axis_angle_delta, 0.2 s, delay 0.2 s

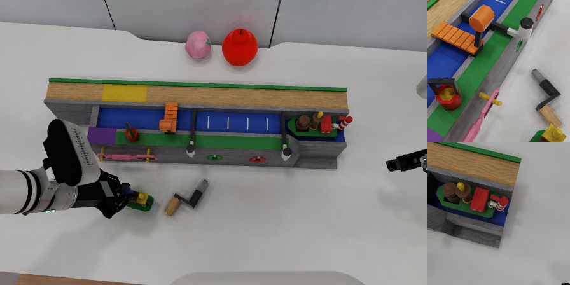R 342 -275 171, 20 7 -98, 33 -94 0, 39. L 276 216 97, 25 -44 -86, -84 -54 3, 17. Camera 112 40 771, 38 2 -93, 6 -100 0

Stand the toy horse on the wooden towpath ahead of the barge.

right position: 0.0 0.0 0.0; rotation: 0.43 -0.90 -0.10 0.1; gripper: 3.9
left position: 1.0 -2.8 9.9; rotation: 0.35 -0.61 0.71 2.2; gripper: 0.2
